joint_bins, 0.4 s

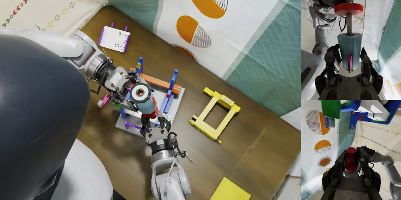R joints -93 -41 55 -123 108 0 -2, 352 -47 195, 68 72 -17, -74 65 -19, 26. L joints 20 -39 -4 -106 -139 33 -20, 336 -32 322, -6 -100 -6, 99 -6 10, 59. Camera 113 -203 1105, 28 19 -94, 55 -83 0

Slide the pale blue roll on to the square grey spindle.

128 128 128 128 128 128 128 0 129 127 129 130 131 128 126 40
